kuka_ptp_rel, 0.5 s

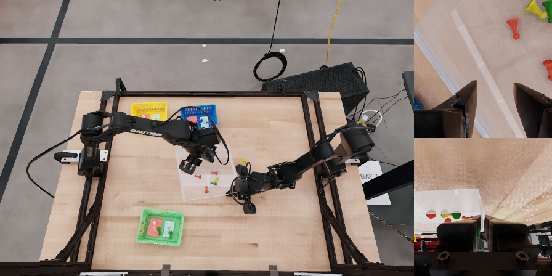R joints 16 102 31 31 5 8, -96 -73 32, -12 77 -63, -99 -13 2, 2. L joints 6 115 83 -43 0 36, 42 28 71, 3 -27 -96, -86 48 -16, 29. Camera -315 5 1036, 41 1 -91, 1 -100 -1

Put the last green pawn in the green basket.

R: GRIP(0.0)
L: PTP_REL {A1 -9.87, A2 3.68, A3 2.57, A4 4.91, A5 0.16, A6 -0.54}
L: GRIP(29.6)
